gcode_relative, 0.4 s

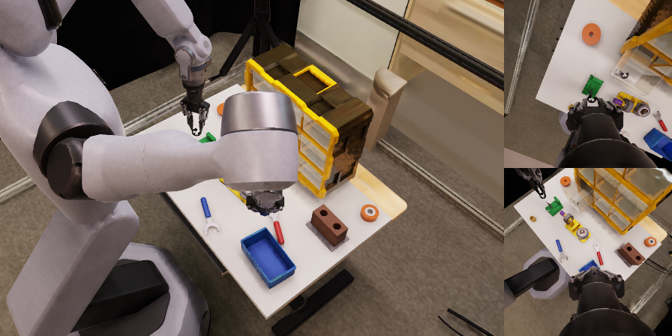R 342 -260 170, 17 20 -97, 77 -64 0, 0. L 391 162 114, -11 -6 -99, 52 -86 0, 31. Camera -55 -728 1128, 38 50 -78, 79 -61 0

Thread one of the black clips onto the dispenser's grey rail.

T2 G91 G1 X-1.1 Y1.2 Z-11.8 A-0.2 B-0.1 C-6.1 S0.0
